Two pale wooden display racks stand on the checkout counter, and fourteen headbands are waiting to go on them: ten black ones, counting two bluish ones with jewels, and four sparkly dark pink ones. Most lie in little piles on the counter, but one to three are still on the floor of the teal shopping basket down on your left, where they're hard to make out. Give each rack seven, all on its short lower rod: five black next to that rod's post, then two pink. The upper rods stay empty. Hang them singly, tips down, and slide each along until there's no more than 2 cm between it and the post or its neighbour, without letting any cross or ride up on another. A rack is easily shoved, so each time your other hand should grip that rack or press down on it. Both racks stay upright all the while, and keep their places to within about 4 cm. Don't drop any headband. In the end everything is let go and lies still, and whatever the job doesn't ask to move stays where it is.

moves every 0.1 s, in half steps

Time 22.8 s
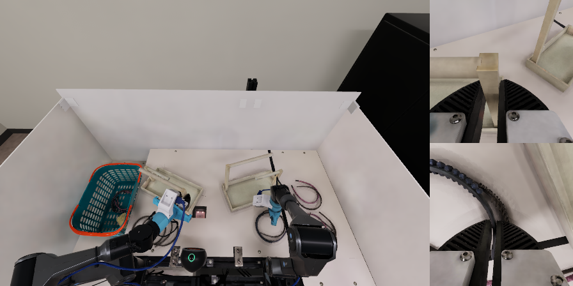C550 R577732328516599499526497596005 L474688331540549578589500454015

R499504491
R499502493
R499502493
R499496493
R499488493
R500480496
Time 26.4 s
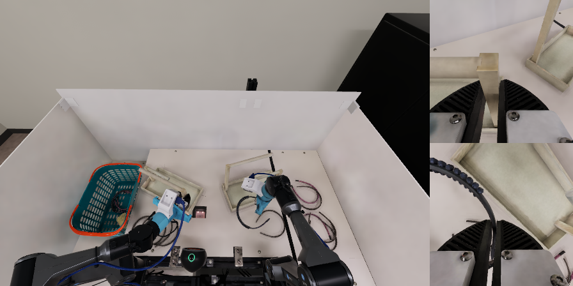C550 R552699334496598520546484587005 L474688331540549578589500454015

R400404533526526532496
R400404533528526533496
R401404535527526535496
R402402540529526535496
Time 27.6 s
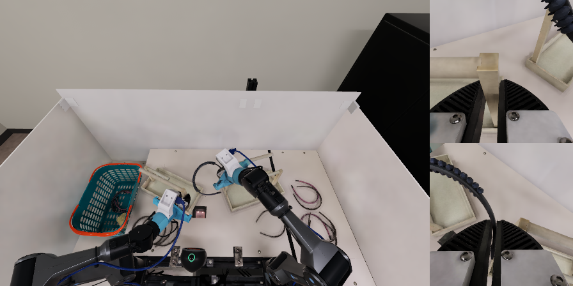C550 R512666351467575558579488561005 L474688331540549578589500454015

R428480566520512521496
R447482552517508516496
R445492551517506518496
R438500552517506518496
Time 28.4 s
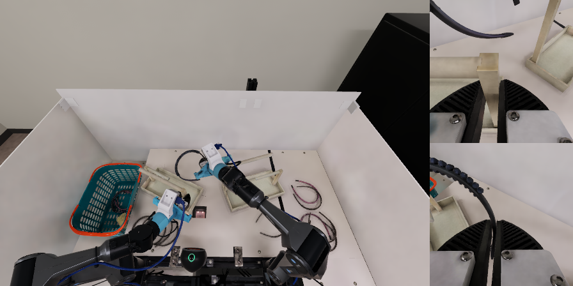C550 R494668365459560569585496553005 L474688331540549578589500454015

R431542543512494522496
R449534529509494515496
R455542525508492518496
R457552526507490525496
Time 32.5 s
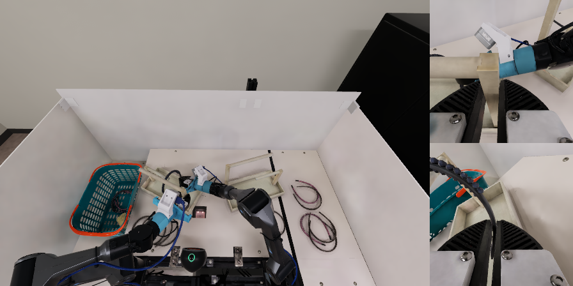C550 R459719368414534539551546572005 L474688331540549578589499454015

R440510540513498510496
R438502542516498513496
R435490543515498515496
R433484542514498512496
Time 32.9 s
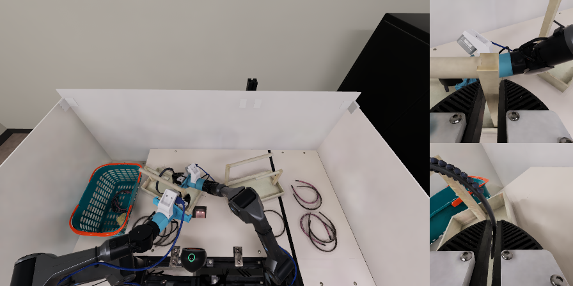C550 R448721375412525539547543577005 L474688331540549578589499454015

R434486540511500511496
R456490528504502506496
R464498524
R468502526
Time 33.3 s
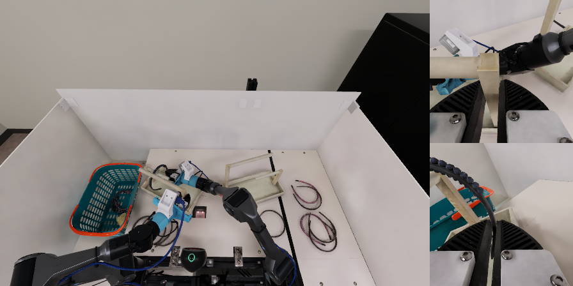C550 R439719379410519539544541580005 L474688331540549578589499454015

R473502524
R475506518
R477508514
R479510513
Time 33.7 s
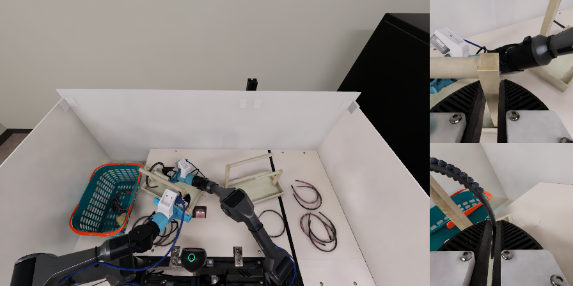C550 R434719382410519540544542579005 L474688331540549578589499454015

R484510513
R487510512
R488510513
R488508513
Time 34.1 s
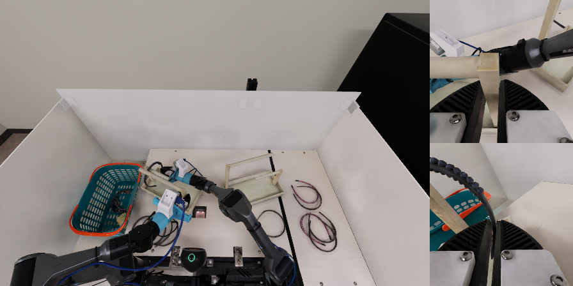C550 R432721384410520540544542579005 L474688331540549578589499454015

R487506510
R493504508
R496504505
R500504504
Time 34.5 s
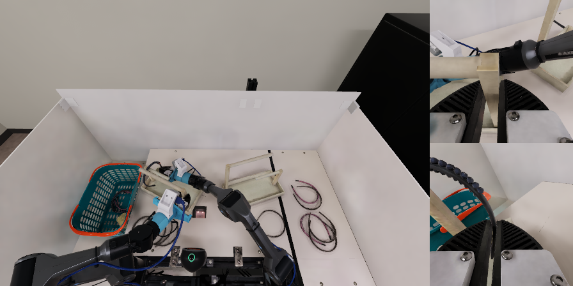C550 R430721384410520540544542579005 L474688331540549578589499454015

R500504504499502497514
R502502505499502497512
R502502505499502497508
R503504503
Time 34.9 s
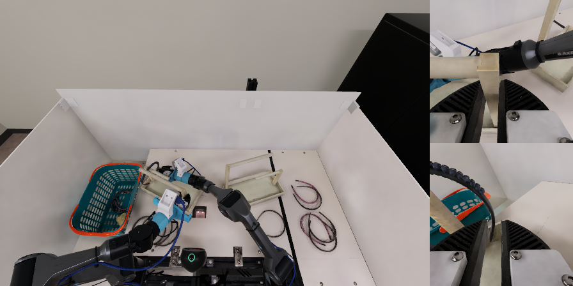C550 R430721384411520540545542579015 L474688331540549578589499454015

R501502503
hold
hold
hold
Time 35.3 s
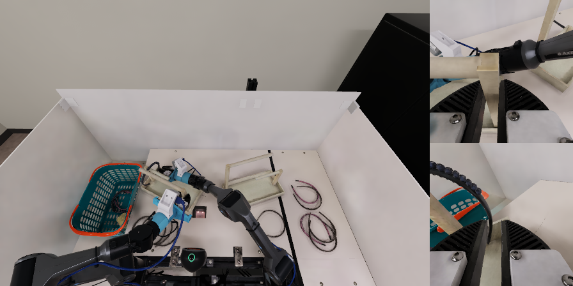C550 R430722385411521540545542579015 L474688331540549578589499454015

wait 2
R516496492
R535496484
R546496478
R551494480
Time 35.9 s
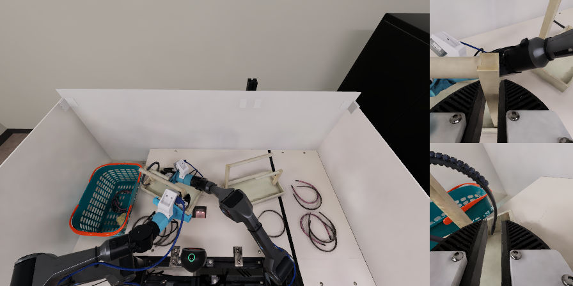C550 R434722381411522539545541579015 L474688331540549578589499454015

R550492488499504502500
R547492491
R544490492497506503500
R544488492497508503500
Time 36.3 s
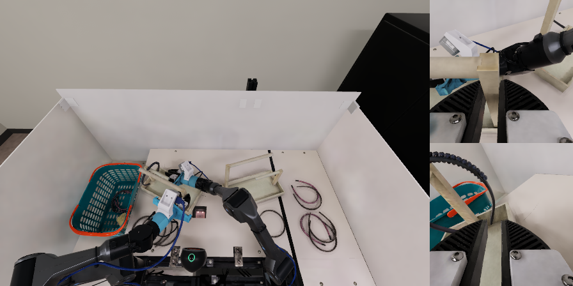C550 R441721378412524540547542578015 L474688331540549578589499454015

R553482491493512501500
R560476490491516501500
R571462490486522498500
R578454493480528496500
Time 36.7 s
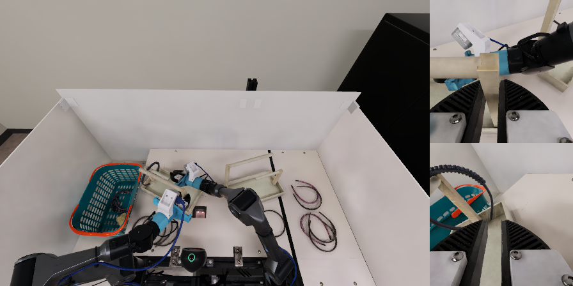C550 R450716375415527546553546571015 L474688331540549578589499454015

R584446491475534492500
R583444488469536492500
R582446479464536492500
R577450469464534492500
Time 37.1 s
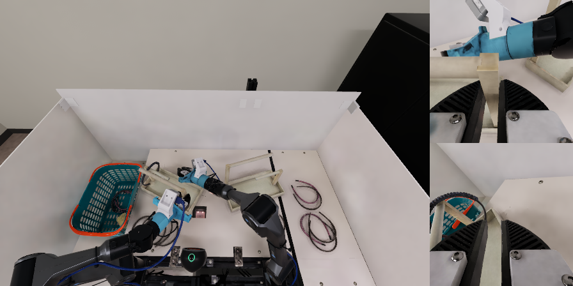C550 R463704373427538557568552552015 L474688331540549578589499454015

R580458457465534490500
R583462450463532489500
R581472444465530490500
R578480446469528492500
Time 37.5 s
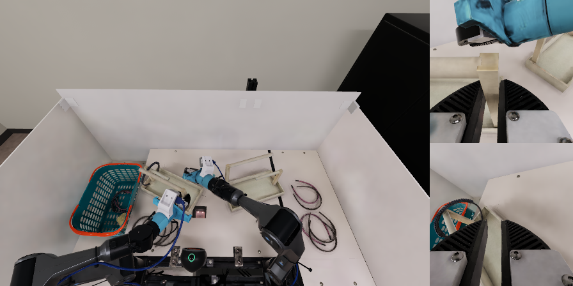C550 R475694365440551561577557529015 L474688331540549578589499454015

R568490450476522490500
R567498447476520490500
R567502443475520492500
R565504442477520493500
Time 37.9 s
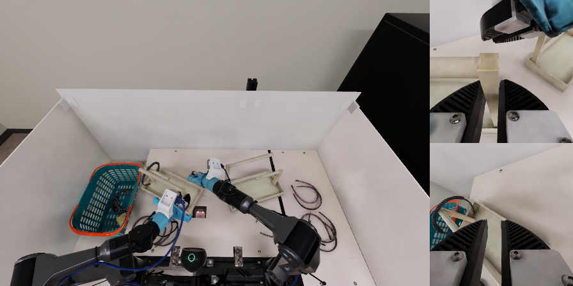C550 R486690357449561561582556513015 L474688331540549578589499454015

R567510441476520495500
R572516441474520494500
R576520440474520494500
R556520454480516496500
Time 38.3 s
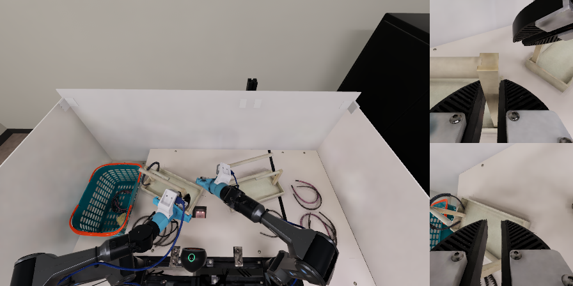C550 R496689347457568559584555498015 L474688331540549578589499454015

R557526456478516495500
R565532457476518495500
R578536452474522496500
R560532464480516496500
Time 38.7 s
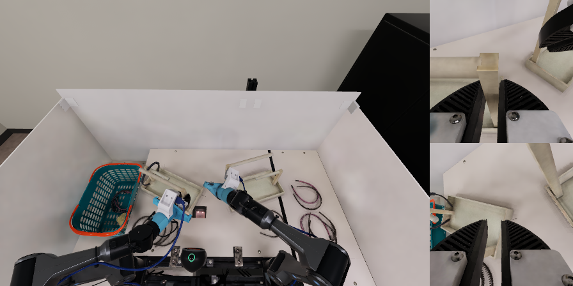C550 R506691340463575555583553485015 L474688331540549578589499454015

R562534469480518496500
R569538470477520497500
R582544464473522498500
R587550462471524497500
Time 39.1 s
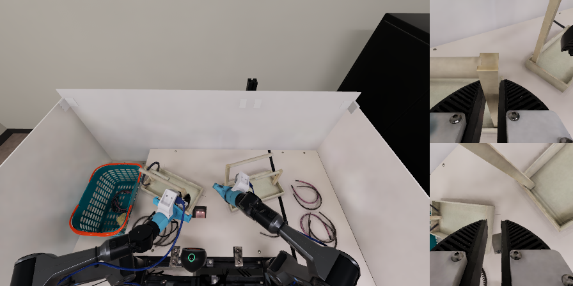C550 R516695336469580551581550470015 L474688331540549578589499454015

R585552461471522497500
R582550462471522497500
R580550462473522498500
R579550461472522499500
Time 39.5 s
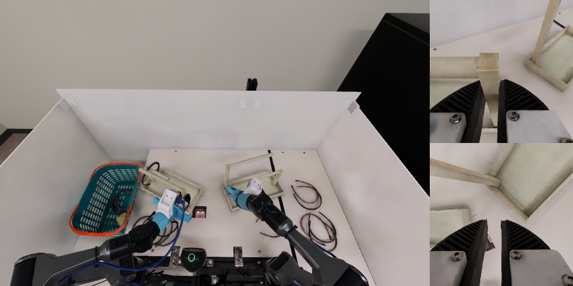C550 R530700331476587543576545452015 L474688331540549578589499454015

R578550458472522499500
R578550456473520498500
R577550454473520498500
R575548453473522498500
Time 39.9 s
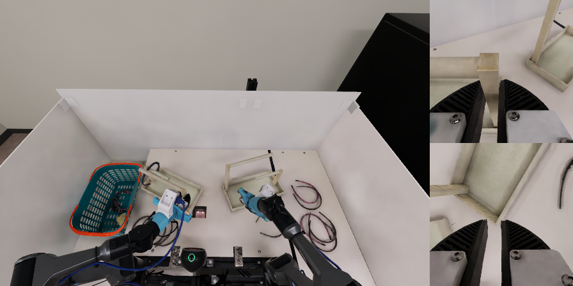C550 R542706325481592535568538438015 L474688331540549578589499454015

R574548452472522499500
R572548450472522499500
R571546449472522499500
R568546446472522499500
